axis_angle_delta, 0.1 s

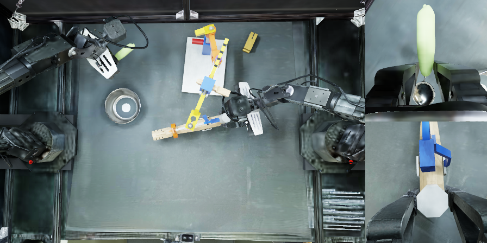R 68 -109 100, -23 70 -68, 97 24 -7, 28. L 259 227 89, 18 -24 -95, -80 -60 0, 17. Camera 1 -7 855, 8 2 -100, 0 -100 -2

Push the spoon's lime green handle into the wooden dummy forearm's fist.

right position: 0.0 0.0 0.0; rotation: -0.88 0.46 0.11 0.1; gripper: 0.0
left position: -5.2 -0.1 3.1; rotation: -0.71 -0.64 -0.28 5.0; gripper: 0.0
